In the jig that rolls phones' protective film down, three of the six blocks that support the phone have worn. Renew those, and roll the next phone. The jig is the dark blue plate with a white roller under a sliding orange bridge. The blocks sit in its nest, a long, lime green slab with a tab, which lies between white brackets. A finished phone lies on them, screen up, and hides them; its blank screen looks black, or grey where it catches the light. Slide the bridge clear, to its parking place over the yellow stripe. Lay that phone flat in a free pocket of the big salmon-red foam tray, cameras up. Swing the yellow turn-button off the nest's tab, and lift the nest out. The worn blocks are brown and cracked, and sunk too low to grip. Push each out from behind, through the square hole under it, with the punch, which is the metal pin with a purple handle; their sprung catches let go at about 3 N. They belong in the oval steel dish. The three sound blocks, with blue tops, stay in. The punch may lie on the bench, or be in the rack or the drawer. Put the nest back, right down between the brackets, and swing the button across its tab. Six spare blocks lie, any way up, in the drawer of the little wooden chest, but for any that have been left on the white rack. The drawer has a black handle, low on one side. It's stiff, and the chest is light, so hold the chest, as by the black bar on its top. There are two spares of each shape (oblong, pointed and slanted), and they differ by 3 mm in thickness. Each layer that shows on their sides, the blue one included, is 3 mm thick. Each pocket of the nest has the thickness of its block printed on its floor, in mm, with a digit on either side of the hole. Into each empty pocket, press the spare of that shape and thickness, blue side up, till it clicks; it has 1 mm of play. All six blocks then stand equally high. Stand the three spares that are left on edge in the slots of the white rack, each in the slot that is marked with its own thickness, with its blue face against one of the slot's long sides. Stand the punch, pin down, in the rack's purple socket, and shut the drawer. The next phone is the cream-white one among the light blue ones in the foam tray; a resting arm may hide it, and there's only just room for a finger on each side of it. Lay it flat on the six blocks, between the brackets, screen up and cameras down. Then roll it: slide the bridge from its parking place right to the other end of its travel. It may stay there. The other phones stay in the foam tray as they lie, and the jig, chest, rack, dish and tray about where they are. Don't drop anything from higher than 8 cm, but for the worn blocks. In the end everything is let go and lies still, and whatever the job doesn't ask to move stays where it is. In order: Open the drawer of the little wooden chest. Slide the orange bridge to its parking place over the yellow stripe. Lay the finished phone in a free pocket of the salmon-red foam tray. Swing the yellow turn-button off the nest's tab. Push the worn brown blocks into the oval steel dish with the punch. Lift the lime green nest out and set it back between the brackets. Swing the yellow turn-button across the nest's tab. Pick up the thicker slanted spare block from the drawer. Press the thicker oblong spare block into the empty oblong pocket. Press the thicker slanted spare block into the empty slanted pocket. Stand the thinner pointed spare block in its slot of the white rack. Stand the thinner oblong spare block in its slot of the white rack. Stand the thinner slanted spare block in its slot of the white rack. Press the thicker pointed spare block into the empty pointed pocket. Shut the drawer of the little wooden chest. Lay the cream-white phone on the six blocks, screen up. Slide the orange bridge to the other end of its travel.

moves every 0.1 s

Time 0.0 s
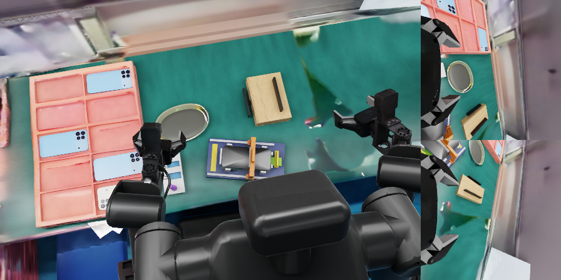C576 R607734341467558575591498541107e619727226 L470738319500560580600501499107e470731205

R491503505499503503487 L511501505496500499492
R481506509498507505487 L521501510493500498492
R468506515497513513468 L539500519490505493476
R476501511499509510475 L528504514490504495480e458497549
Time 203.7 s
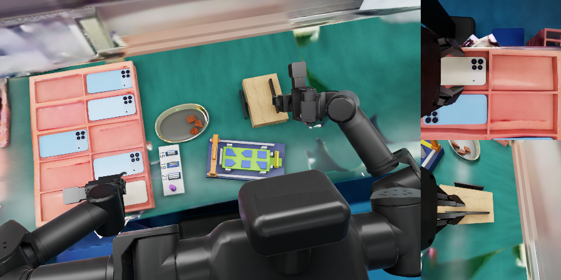C576 R563774358475587543596517523017e628720274 L426786272488599498480500598076e409674222

L501505499499500501509
L501506499499500501509
L501506500500500500506
L499504500
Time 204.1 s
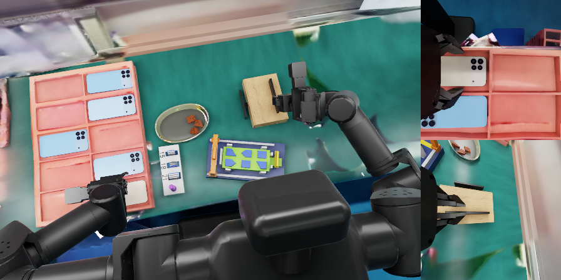C576 R563774358475587543596517523017e628720274 L427788272487599497480501598084e410676222

L500504500
L501505499
L501505499
L501505499
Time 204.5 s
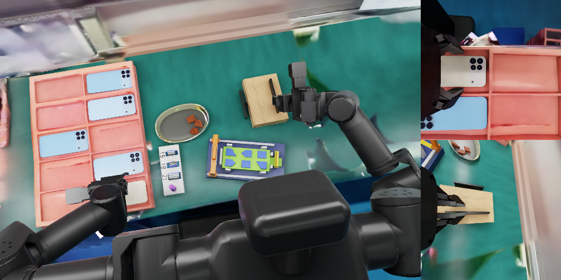C576 R563774358475587543596517523017e628720274 L427789272487599497480500598084e410677222

L500505500
L500505499
L500503499
Le501504495
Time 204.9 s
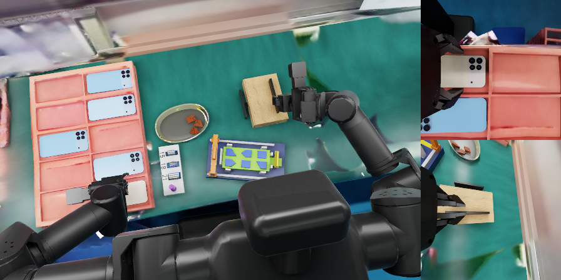C576 R563774358475587543596517523017e628720274 L426790272487599497481500598084e410678222

Le501504495
hold
hold
hold
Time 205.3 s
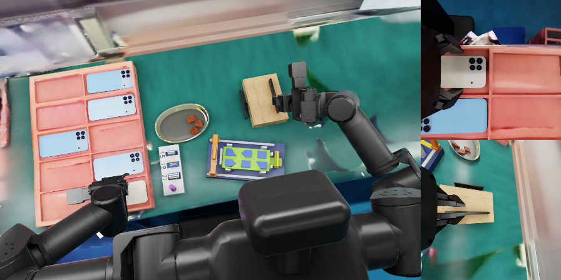C576 R563774358475587543596517523017e628720274 L427791272487599497481501598084e411679221

hold
hold
hold
hold
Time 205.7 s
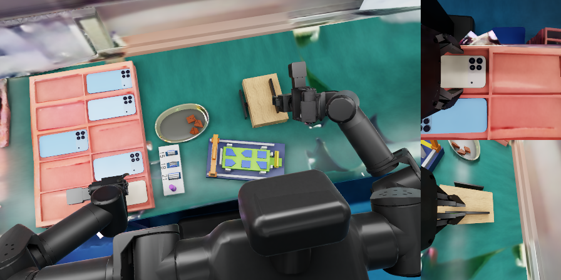C576 R563774358475587543596517523017e628720274 L427791272487599497481501598084e411679221

hold
hold
hold
hold
L500500500500500500482
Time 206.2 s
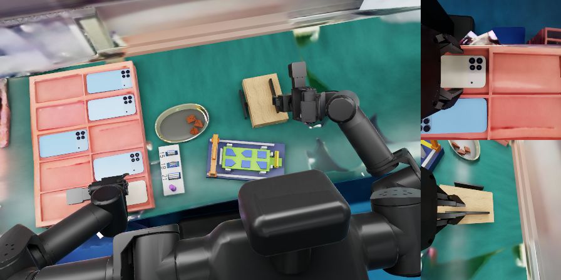C576 R563774358475587543596517523017e628720274 L427790272487599497481500598082e411679221

L500500500500500500482
L500500499500500500487
L501501499500500500488
L501501499500500500488
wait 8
R493494497498498505506 L501491499
R485488494497496509506 L501482499
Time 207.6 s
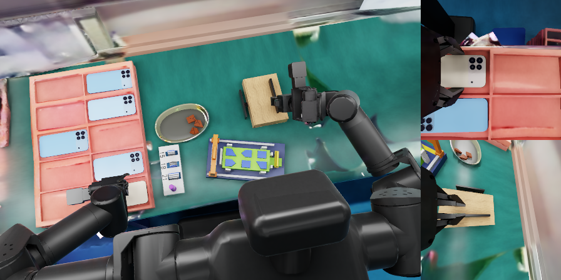C576 R561773357469586540594522524019e629719275 L427788272488599497480501598079e410677221

R474475492494492516521 L499474502
R462465487492488524518 L499471503
R460459489491488526530 L509469512506504495490
R458460486490487527522 L518466522511508491490
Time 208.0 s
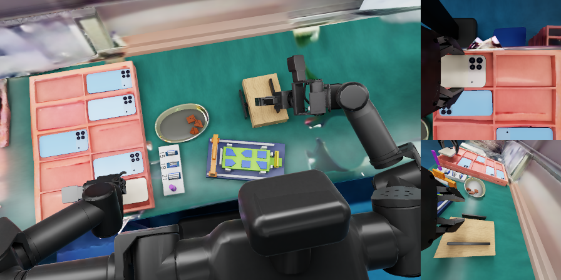C576 R545758350435573521575557534049e628717279 L430778274493600502484497599079e408665222

R455458487490487528532 L526464532517512488490
R454458485489486527522 L538463541523515484490
R453458484488485527531 L542463545526516483490
R454458484488485527521 L540467543526516485490
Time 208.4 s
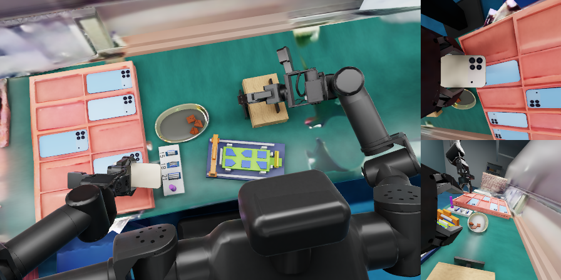C576 R526740343409542493537587533085e621716287 L446764291519593533502466594079e409656216

R460464487490487523516 L539471540527515487490
R465470489492489519506e482490521 L538473539527514488490
R475479492494492513500e491489517 L540474539527513488490
R484489495496495507500 L541474541529512488490
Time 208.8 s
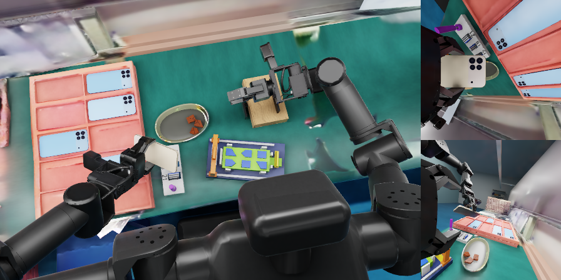C576 R514729338404516476510596526095e614712295 L463752308543567561510429570079e409660218

R492494498498498504500 L542475540530511490490
R495498498 L542476539530510490490
R498500499e506494504 L544475538530509490490
R498500499e507493505 L542475539531507491490
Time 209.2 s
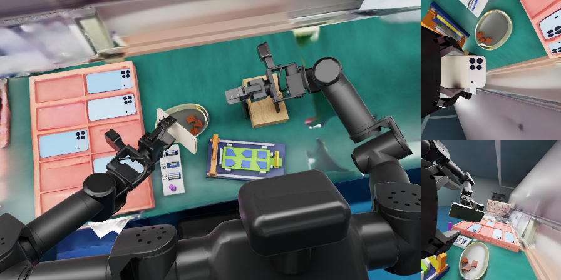C576 R512728338404513475507597525095e614711296 L481741325560527575506405529079e410675227

R500502500 L542473540532505491490
L541473540532503491490
L535476534527501493490
L529480529522500494490
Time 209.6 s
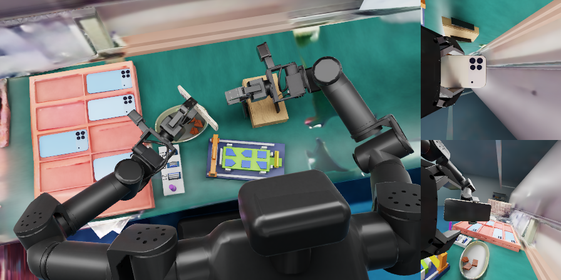C576 R512728338404514475507596525095e615711297 L497731340564487576496401487079e417694238

Re507493504 L519485521516500495490
Re507493504 L512488514510500497490
R501502499 L504493508505499499490
L501495504
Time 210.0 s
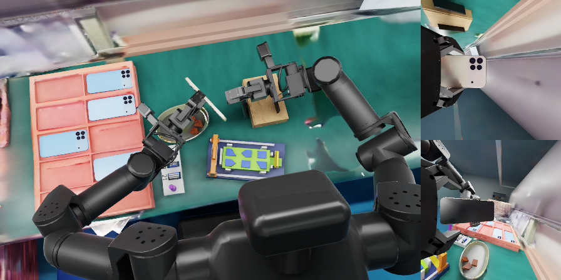C576 R512728338404514475507596526095e616709297 L501728344564477574493403475079e421700243

L499496502
L499496501
L499496501
L500497501
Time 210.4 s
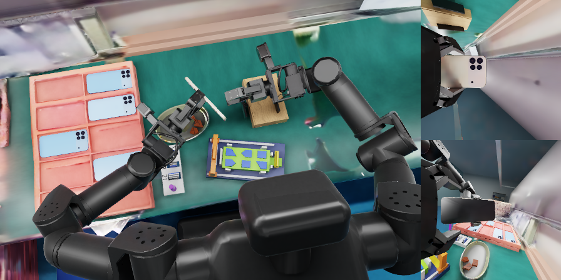C576 R512728338404514475507596525095e616709297 L501728344563476574493403475079e421700243

L500497501
L500498500
hold
hold
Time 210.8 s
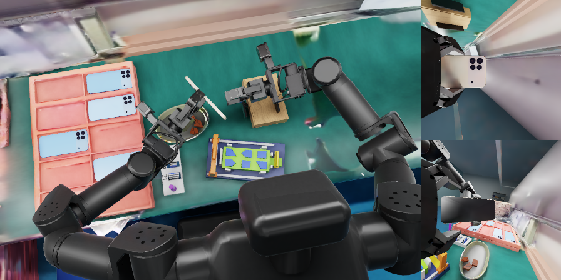C576 R512728338404514475507596525095e616709297 L501727345563476574493404474079e421700243

hold
R493501499
R485501497
R480502495
R480503495
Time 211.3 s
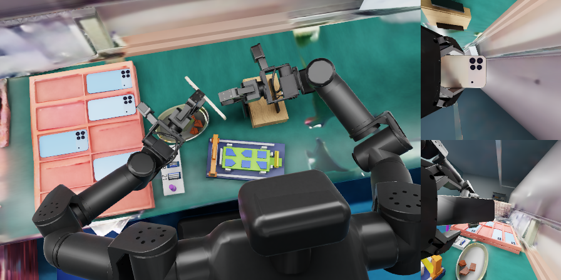C576 R507728337404514475507596526095e613710297 L501727345563476574493404474079e421700243

R482504495
R484503495
R491503497
R496503498
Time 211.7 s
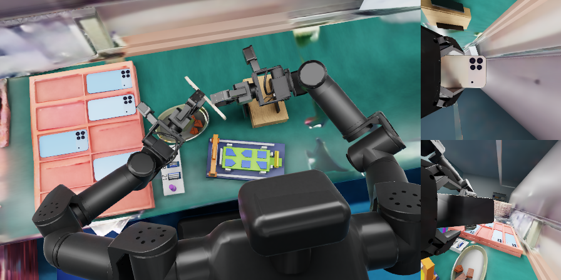C576 R502729336404514475507596526095e610711298 L501727345563476574493404474079e421700243

R499503499499500499471
R499502498499499500471
R499501498500499500478
R499500499500500500488
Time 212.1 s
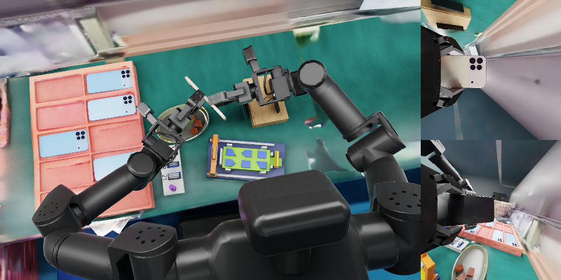C576 R502729336404514475507596525079e610711298 L501727344563476574493404474079e421700243

R499500499500500500488
R499501499500500500488
hold
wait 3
L501500500500500500518
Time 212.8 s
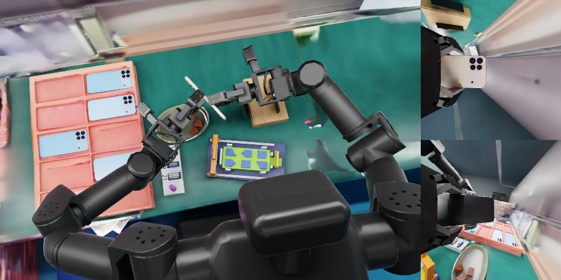C576 R502729336404514475508596525079e610711298 L501727345563476574493404474080e421700243

L501500500500500500518
L500500500500500500514
R500498501
R500498501
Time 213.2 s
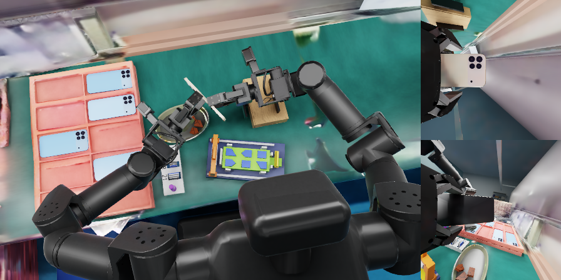C576 R502730335404514475508596525079e610711297 L501727345563475573493404474096e421700243

R500498501
R500498501
R510497503 L492504492
R519496505 L485506484
R527504502506500497490 L486507483
R529510496513500494490 L491506485
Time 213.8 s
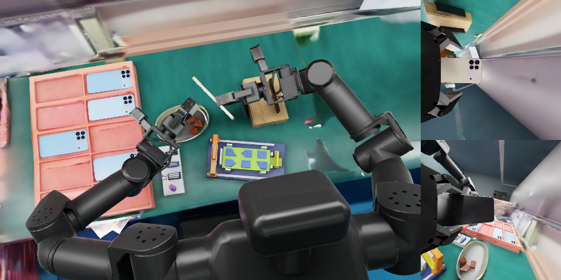C576 R509730336405518476510594532079e616710296 L496729340563475574493404474096e419698240

R531521484522498489490 L496504491
R532529476529496485490 L499503496
R530532471530493483490 L501501498
R527534469529492482490
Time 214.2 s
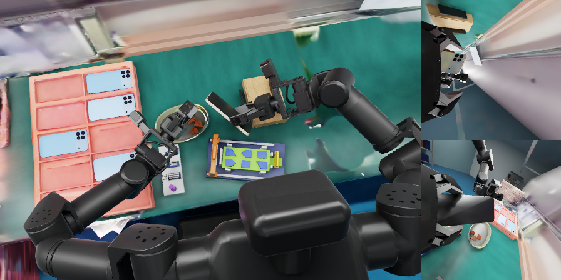C576 R522742328414548484525569568079e631708289 L496729339563475574493404474096e418697239

R525535468528489482490
R524536467527487482490
R523537467525485481490e515494489
R522538466524484480490e509497493
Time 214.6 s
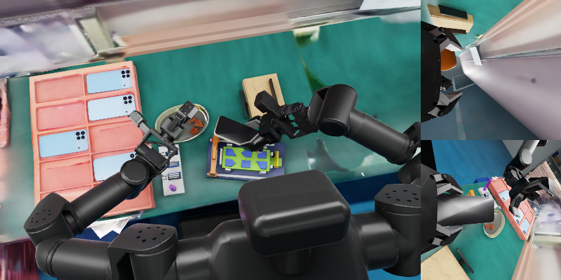C576 R532757316433574495523527593079e639705284 L496730338563476574493404474096e418697239

R520539467520483481490
R519540469518483481490
R513535480512488487490
R507531486506493493490
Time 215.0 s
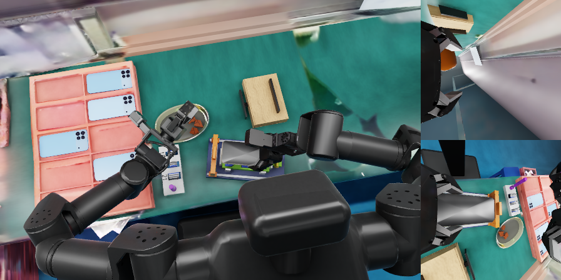C576 R539773307451587502507502600079e640705284 L496730338563476574493404474096e418697239

R504527496503497496490
R501523498
R500512501
R501504500
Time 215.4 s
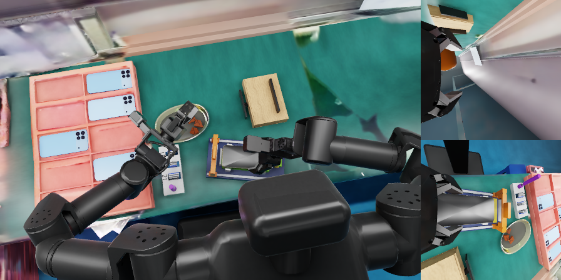C576 R539780306453588502505500600079e639706284 L496730338563476574493404474096e418697239

hold
hold
R500503500
R500506500
R500507499
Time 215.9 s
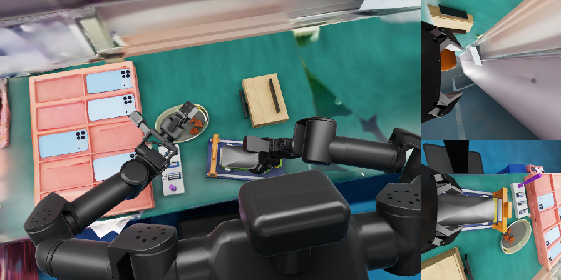C576 R539781306453588503505500600079e639706284 L496730338563476574493404474096e418697239

R500506499
R500506499
R500505499
R500505499
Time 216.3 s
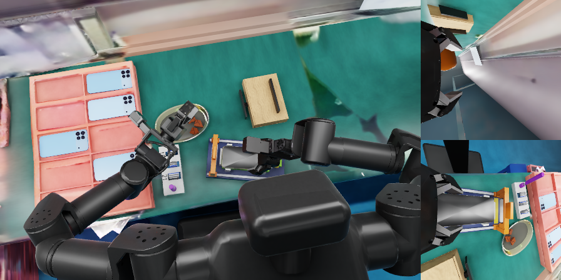C576 R539783306453588502505500600079e638707284 L496730338563476574493404474096e418697239

R500505500
R501506500
R500507499
R500500500
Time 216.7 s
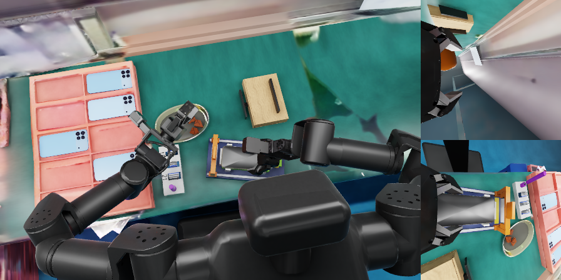C576 R539784306453588502505500600079e638707284 L496730338563476574493404474096e418697239

R500500500
hold
hold
hold
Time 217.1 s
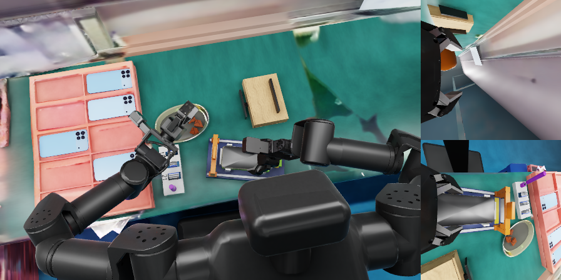C576 R539784306453588502505500600079e638707284 L496730338563476574493404474096e418697239

R500501500500500500514
R500501500500500500512
R500501500500500500510
hold
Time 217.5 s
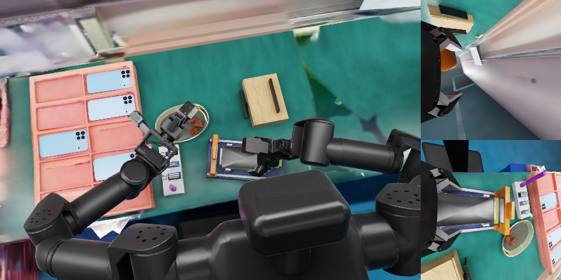C576 R539784306453588502505500600090e638707284 L496730338563476574493404474096e418697239

hold
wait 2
R501489500 L488503498
R500478500 L476506496
R496473504501500500485 L463510497
